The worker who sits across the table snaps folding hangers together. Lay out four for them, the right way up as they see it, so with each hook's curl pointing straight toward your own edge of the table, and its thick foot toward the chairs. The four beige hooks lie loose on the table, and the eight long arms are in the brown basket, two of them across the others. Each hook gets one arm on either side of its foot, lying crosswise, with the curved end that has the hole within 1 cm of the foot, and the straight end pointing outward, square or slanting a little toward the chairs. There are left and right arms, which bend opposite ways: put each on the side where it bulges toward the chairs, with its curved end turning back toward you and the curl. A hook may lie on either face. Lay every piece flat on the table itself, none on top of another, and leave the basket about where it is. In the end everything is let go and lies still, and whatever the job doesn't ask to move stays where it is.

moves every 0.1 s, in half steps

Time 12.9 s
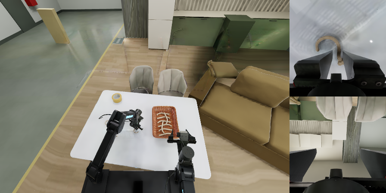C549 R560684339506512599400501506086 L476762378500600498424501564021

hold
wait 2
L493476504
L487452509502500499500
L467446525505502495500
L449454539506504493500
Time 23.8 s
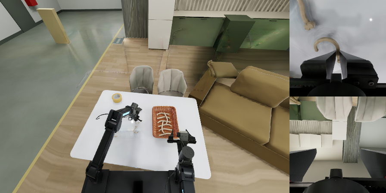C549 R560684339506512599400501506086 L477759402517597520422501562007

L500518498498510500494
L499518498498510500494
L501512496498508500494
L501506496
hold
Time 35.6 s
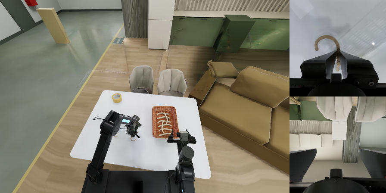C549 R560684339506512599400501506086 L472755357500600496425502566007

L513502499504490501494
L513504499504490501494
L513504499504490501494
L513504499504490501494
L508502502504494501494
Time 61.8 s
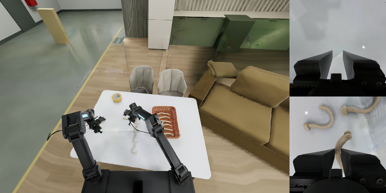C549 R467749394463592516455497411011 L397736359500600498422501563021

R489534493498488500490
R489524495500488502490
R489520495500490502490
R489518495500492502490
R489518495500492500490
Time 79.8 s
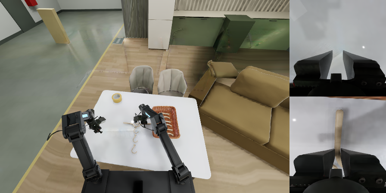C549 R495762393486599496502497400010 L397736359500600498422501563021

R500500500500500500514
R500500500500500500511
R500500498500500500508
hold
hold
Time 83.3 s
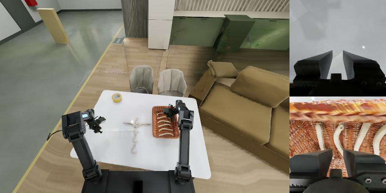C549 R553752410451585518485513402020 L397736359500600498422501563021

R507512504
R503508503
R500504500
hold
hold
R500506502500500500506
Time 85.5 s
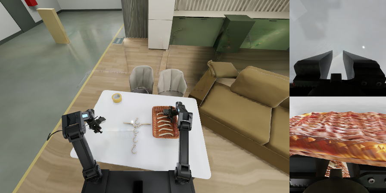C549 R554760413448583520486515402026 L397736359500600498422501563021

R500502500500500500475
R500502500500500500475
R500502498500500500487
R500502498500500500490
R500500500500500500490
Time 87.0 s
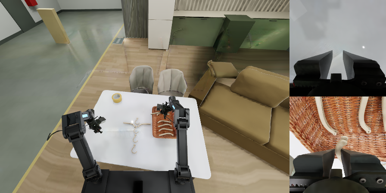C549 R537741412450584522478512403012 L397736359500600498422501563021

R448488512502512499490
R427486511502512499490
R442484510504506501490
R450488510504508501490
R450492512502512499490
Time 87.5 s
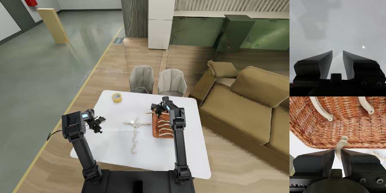C549 R524740412453585525472512405012 L397736359500600498422501563021

R431490512502512499490
R442488510504508501490
R450488512504508501490
R449490514504512499490
R430490516504512499490
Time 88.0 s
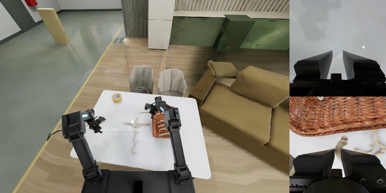C549 R510740413455585527467513406012 L397736359500600498422501563021

R441490512504508501490
R448494512502508500490
R449496514502512500490
R431496512502512500490
R443496506502508500490
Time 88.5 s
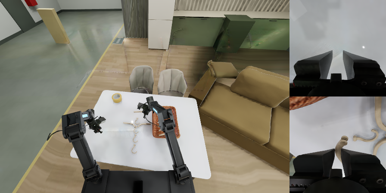C549 R494740413456585530463513408012 L397736359500600498422501563021

R446500509502508500490
R447504514502512500490
R433506512502512500490
R445504505500508500490
R451512506500508500490
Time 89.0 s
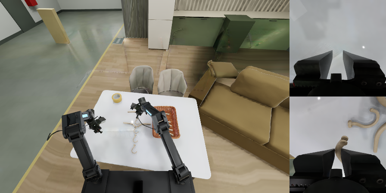C549 R480741413458585531459513410012 L397736359500600498422501563021

R451524513502512499490
R448530512502512499490
R454522503500508500490
R472522505502506500490
R491526512502508500490
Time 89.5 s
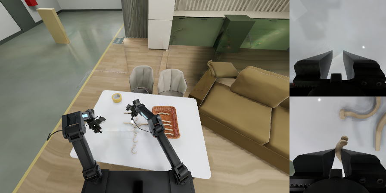C549 R470748414460586533455513412012 L397736359500600498422501563021

R497530514504508501490
R493524511504508501490
R489514512506506501490
R489510512504504501490
R493510513
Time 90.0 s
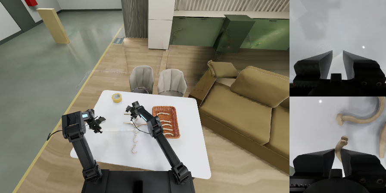C549 R469754414461586534452513413012 L397736359500600498422501563021

R496510509
R496512507502504500490
R494510507504504501490
R496504507
R498498510
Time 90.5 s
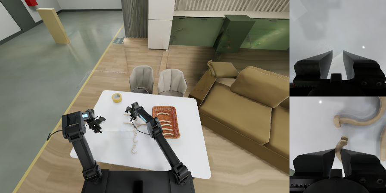C549 R468757414462586534451513414011 L397736359500600498422501563021

R500496510
R500498510
R501496511
R502496509
R500496508
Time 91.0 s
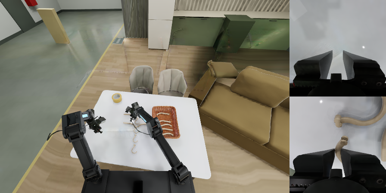C549 R468757415462585535451513414011 L397736359500600498422501563021

R500496506
R501496504
hold
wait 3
R500506500500504500490
R500512500
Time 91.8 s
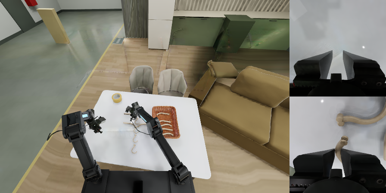C549 R468756416462585537449514415011 L397736359500600498422501563021

R500518500500506500490
R499522498500506500490
R499522498500506500490
R497514497
R503514495
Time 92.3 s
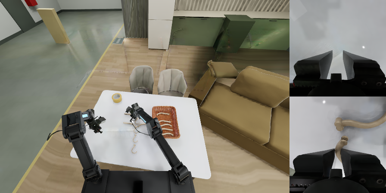C549 R469760416463584539446515417011 L397736359500600498422501563021

R509514496
R511512497499500498490
R508500502
R508500502
R508500502
R508500502
R508500502
R508500502
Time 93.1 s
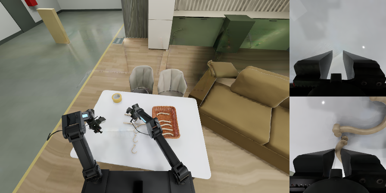C549 R469762415463585538446514417011 L397736359500600498422501563021

R506500500
R504500499
hold
hold
hold
R499500498498500500514
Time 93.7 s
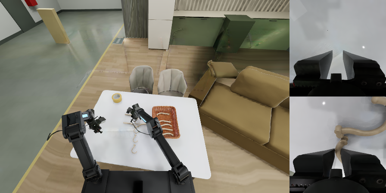C549 R470762415464585538446514417012 L397736359500600498422501563021

R499500498498500500510
R496500499500500502507
R496504499
R496502499
R496500499
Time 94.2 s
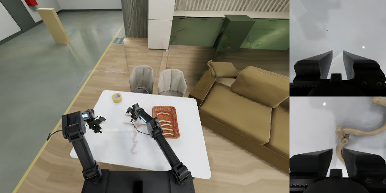C549 R471762415465585538446515417021 L397736359500600498422501563021

R498470493499498498500
R500438490500496494500
R521404491500492490500
R543390492503490488500
R569422497501490486500
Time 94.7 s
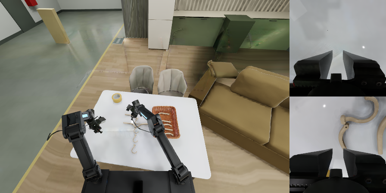C549 R474745413467587536450517415021 L397736359500600498422501563021

R580454501500492485500
R583476498497492487500
R553486495498494491500
R548484500500492492500
R555488501500490492500
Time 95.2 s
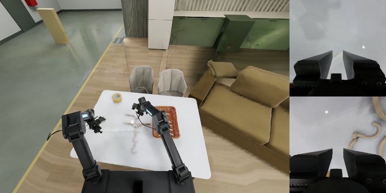C549 R490741413473590534456519412021 L397736359500600498422501563021

R576490502500492492500
R557492504500494494500
R554492505501494494500
R554492499500490492500
R574492502500490492500
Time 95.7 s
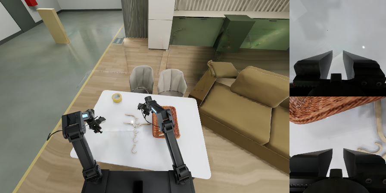C549 R505740414477592532461521410021 L397736359500600498422501563021

R557492504500494494500
R553494501498492493500
R554494497498490493500
R572494500498490491500
R557492502500494494500
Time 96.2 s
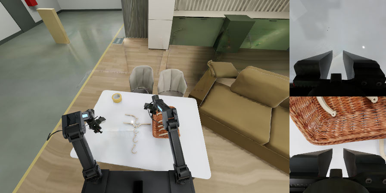C549 R520740415480593530465522409021 L397736359500600498422501563021

R555498501498492493500
R556500500498490493500
R574502502498490491500
R555502501498494493500
R551512502498492493500
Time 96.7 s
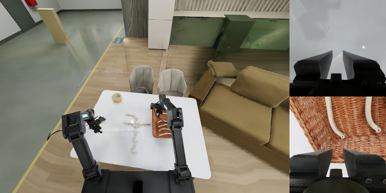C549 R534740416484594529471523407021 L397736359500600498422501563021

R550522504496490493500
R563530503496490493500
R553522501496494493500
R531524501497494495500
R511528505497492495500
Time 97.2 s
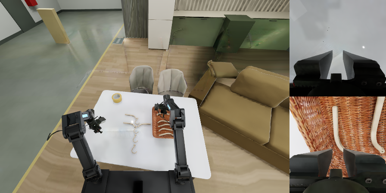C549 R544745418487595527476523406021 L397736359500600498422501563021

R514534503497494495500
R516528502497496495500
R514520501
R510516502497496497500
R508516500
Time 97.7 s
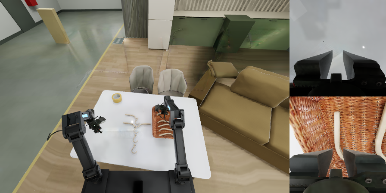C549 R547751420488596526479523405021 L397736359500600498422501563021

R509516498
R509516496497498497500
R511514499
R507510498
R505506497
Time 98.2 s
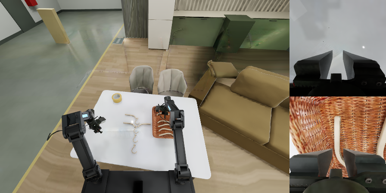C549 R548754420489596525480523405021 L397736359500600498422501563021

R501502496
R501502494
R501504494
R501502494
R501502494
hold
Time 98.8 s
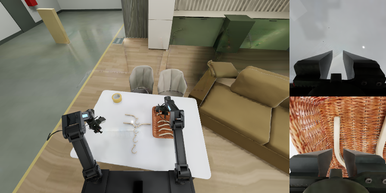C549 R548754420489596525480522404021 L397736359500600498422501563021

hold
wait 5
R500506502500498498506
R499510504500498498506
R500516506
R499516506
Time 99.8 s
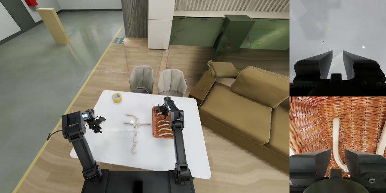C549 R549756420490597524481522404026 L397736359500600498422501563021

R499516506
R500514506
R500514506
R500516506
R499510504
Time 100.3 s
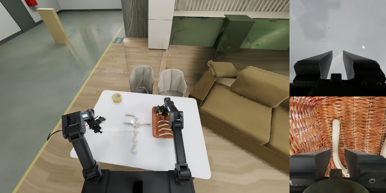C549 R549759421490597524482522404026 L397736359500600498422501563021

R500504502
hold
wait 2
R499498504
hold
hold
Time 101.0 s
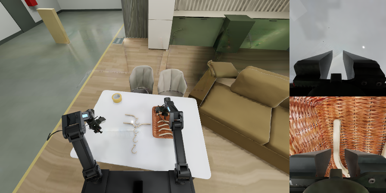C549 R549759421490596525482522404026 L397736359500600498422501563021

hold
hold
hold
hold
R500500500498500500474
R500500500498500500474
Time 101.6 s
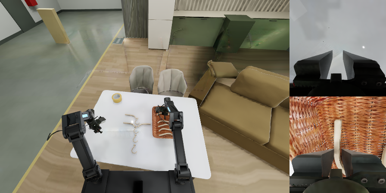C549 R549759422490596525482522404012 L397736359500600498422501563021

R499502498500500500487
R499504496500500500491
R499502498500500500491
R499502498498500500491
R499474498
